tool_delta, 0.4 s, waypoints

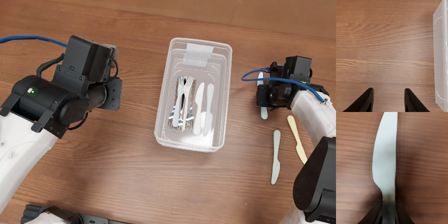R 324 739 294, 2 94 35, 100 0 -6, 14. L -141 523 231, 7 87 49, 99 1 -15, 32. Camera 754, 0 95 31, 100 0 0

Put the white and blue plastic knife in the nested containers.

R529483395501500500486 L500499505500499500501
